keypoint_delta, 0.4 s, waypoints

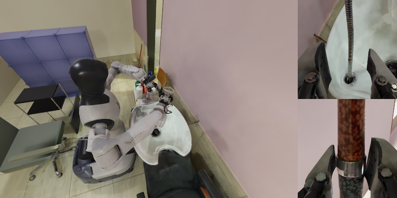R 136 586 642, 38 -2 93, -92 -15 37, 35. L 67 707 765, 66 29 -69, -75 26 -61, 44. Camera 1249, 0 72 70, 100 1 0

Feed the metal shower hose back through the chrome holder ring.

R498498502468494513532505487 L568531426504498502497501496
